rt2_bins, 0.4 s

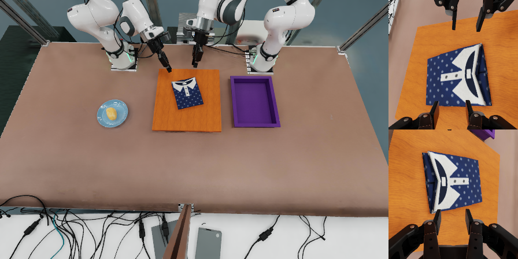R 213 -130 195, 47 44 -77, 82 11 57, 43. L 196 20 218, 55 -23 -80, -84 -21 -51, 43. Camera 838 29 932, -32 -1 -95, -2 100 0

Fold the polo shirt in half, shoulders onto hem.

0 138 121 149 120 155 129 114 134 137 150 124 156 127 115
